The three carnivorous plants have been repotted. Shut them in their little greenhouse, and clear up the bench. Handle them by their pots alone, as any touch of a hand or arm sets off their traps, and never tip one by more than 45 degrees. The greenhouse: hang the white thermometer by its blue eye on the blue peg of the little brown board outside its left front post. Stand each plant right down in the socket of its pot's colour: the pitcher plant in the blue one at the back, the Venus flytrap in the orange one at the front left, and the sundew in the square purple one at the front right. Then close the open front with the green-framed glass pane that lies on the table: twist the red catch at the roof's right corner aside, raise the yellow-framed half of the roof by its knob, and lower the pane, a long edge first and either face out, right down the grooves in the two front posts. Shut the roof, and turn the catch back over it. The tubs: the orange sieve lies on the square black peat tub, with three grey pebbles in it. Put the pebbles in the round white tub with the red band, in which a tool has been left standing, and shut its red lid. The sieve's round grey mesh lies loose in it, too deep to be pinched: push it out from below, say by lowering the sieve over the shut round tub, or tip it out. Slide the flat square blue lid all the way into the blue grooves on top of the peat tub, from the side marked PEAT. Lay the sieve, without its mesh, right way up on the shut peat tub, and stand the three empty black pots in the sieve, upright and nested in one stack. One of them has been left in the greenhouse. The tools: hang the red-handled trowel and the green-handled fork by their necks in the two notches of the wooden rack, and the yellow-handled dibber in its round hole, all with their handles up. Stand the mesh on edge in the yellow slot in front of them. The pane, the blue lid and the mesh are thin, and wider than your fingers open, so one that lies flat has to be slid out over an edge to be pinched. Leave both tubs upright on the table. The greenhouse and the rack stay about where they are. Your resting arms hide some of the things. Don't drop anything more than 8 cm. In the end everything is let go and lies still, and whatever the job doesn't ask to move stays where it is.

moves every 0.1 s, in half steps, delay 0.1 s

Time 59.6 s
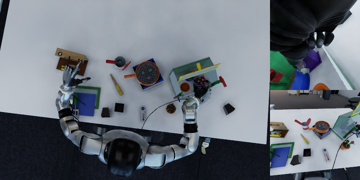C581 R586850312483556581401493484040e567832239 L447828323585515550481421558088e430841255

R500504500
R500504500
R500504500
R500504500
R499496498
R497486495
R495480494
R495476496
R494486498
R496492499
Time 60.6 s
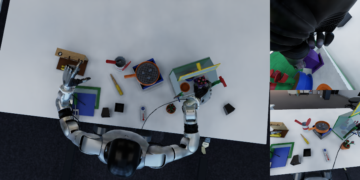C581 R585847311484557581401493485040e568831239 L447828323585515550481421558088e430841255

R496498499
hold
hold
hold
